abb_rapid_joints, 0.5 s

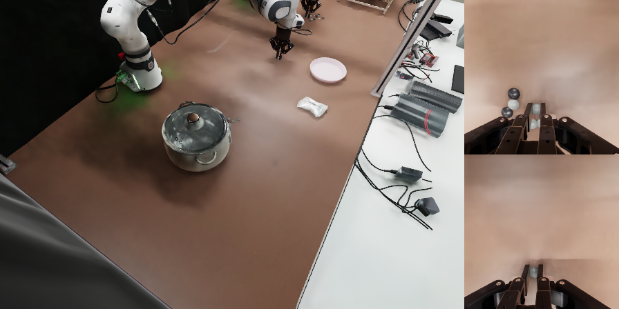R joints 28 51 24 -88 -26 134 -26, 465 2 14, 1 0 -100, 100 -4 1, 14. L joints 14 18 -18 -147 21 164 75, 441 472 13, 1 0 -100, -99 15 -1, 15. Camera 857 -1143 855, -28 47 -84, 85 52 0
T_ROB_R: MoveAbsJ [28.4,51.2,24.1,-87.8,-26.5,133.8,-26.4], vmax, fine, tool0;
T_ROB_R: g_MoveTo 14.4;
T_ROB_L: MoveAbsJ [14.3,18.0,-18.5,-147.0,21.0,163.7,75.3], vmax, fine, tool0;
T_ROB_L: g_MoveTo 14.7;

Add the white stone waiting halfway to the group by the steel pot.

T_ROB_R: MoveAbsJ [25.0,44.8,26.1,-93.1,-24.6,132.5,-28.1], vmax, fine, tool0;
T_ROB_R: g_MoveTo 0.0;
T_ROB_L: MoveAbsJ [17.2,11.0,-25.2,-147.8,12.3,157.5,78.4], vmax, fine, tool0;
T_ROB_L: g_MoveTo 0.0;
